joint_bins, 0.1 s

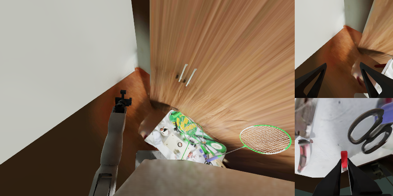R joints 14 -28 34 23 -17 -4 12, -27 -515 17, -5 -8 -100, 38 -92 5, 17. L joints -7 9 0 -97 0 41 -1, 585 291 470, 76 9 -64, -1 -99 -15, 89. Torso joints -100. Base. Camera 163 62 1208, 50 3 -86, 1 -100 -3

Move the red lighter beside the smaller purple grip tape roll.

133 125 127 142 126 122 128 27 128 128 128 128 128 128 128 252 128 128 128 128
